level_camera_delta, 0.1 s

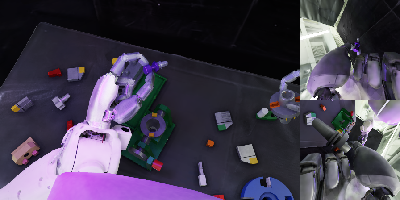R 316 532 233, -81 57 -14, -2 -27 -96, 28, tips -44 -76 199, -42 -113 200, -21 -75 99, -2 -79 92, 15 -87 82. L -3 458 266, 88 -5 48, -48 -12 87, 15, tips -42 86 194, -42 110 196, -20 75 102, 0 77 96, 19 83 84. Camera 796, 0 92 40, 100 0 0

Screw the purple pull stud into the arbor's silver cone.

R495487504498500506472i500500500 L500500500500500500485t500500500i500500500r500500500
